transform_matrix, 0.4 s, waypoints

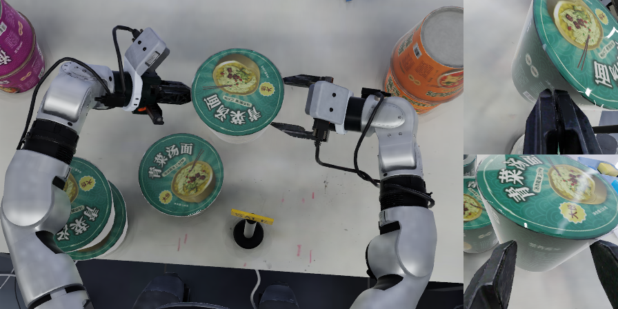R 379 -69 190, 20 92 -35, 96 -11 25, 59. L 384 69 185, 21 -83 -52, -71 -49 51, 0. Camera 73 -21 993, 26 2 -96, 9 -100 0
right matrix: -0.194 0.961 0.198 0.379 0.388 -0.110 0.915 -0.069 0.901 0.254 -0.351 0.190; gripper: 0.059
left matrix: 0.677 -0.706 0.206 0.384 -0.261 -0.493 -0.830 0.069 0.688 0.509 -0.518 0.185; gripper: 0.000

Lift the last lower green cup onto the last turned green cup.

right matrix: -0.257 0.965 -0.040 0.315 -0.129 0.007 0.992 -0.012 0.958 0.260 0.123 0.224; gripper: 0.058
left matrix: 0.710 -0.704 0.001 0.314 -0.339 -0.342 -0.876 0.103 0.618 0.622 -0.481 0.233
